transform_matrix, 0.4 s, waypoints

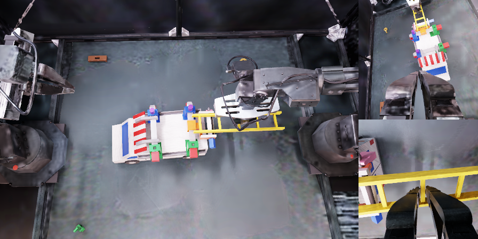R 39 -148 152, 4 -4 -100, 4 -100 4, 5. L 47 233 362, 5 -71 -70, -96 15 -22, 0. Camera -188 29 822, 34 -2 -94, -3 -100 1
right matrix: 0.999 0.037 0.039 0.039 0.039 -0.998 -0.042 -0.148 0.037 0.043 -0.998 0.152; gripper: 0.005
left matrix: -0.261 -0.964 0.053 0.047 -0.689 0.148 -0.710 0.233 0.676 -0.222 -0.702 0.362; gripper: 0.000

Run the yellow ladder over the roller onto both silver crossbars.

right matrix: 0.998 0.040 0.041 0.037 0.042 -0.998 -0.053 -0.136 0.038 0.055 -0.998 0.150; gripper: 0.000
left matrix: -0.261 -0.964 0.053 0.048 -0.689 0.147 -0.710 0.233 0.676 -0.222 -0.702 0.362
